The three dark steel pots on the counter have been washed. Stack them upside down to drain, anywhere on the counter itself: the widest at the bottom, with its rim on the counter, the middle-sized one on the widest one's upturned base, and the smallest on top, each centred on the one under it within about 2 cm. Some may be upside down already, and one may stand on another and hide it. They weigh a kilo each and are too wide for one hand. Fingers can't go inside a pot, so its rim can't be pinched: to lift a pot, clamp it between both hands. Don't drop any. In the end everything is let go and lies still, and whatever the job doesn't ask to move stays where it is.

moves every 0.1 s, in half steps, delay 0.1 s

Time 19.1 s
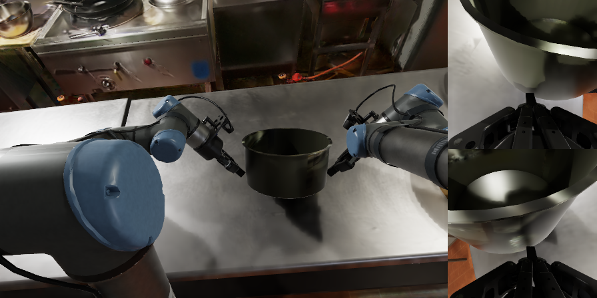C552 R561685368438577486541547578000 L496685371560577480533453418000

R495490507 L505492505496500499500
R495490507496500501500 L506490503494500497500
R495488509494500501500 L505488507492500499500
R494488511494500501500 L507486509494500499500
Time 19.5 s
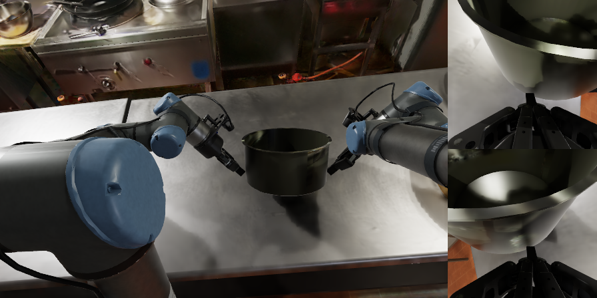C552 R561684369438577484541549577000 L496684371560577478533451420000

R494486513494500501500 L506486513494500499500
R494486511496500501500 L507488511
R494486513495500503500 L507488511494500497500
R496486514495500503500 L507488511
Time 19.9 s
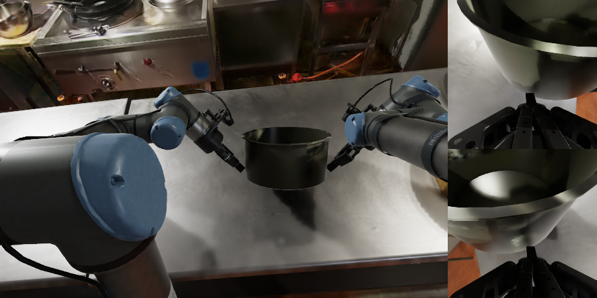C552 R561682370438576481541552575000 L496682373560576475533448421000

R496486514 L507486511
R494486513 L506486513496500499500
R494488513498500502500 L506488513
R494488515 L506490515
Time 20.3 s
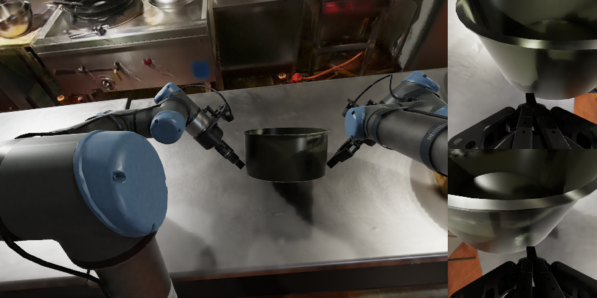C552 R561680372438576480541553574000 L496680375560576473533446422000

R496488516 L506490513
R496488516 L506490513
R496488516 L506490513
R496488516 L506490513
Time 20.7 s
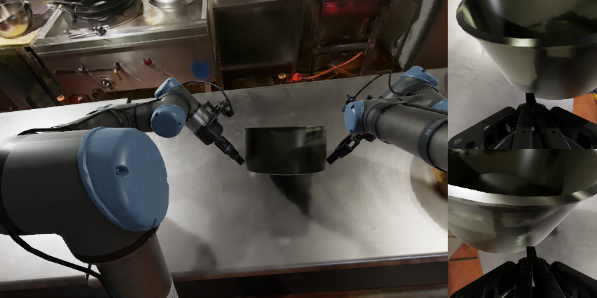C552 R561679375438575479541554573000 L496679378560576473533446423000

R496490516 L506490513
R496490516 L506492513
R496492516 L506492513
R496492516498500502500 L506492513
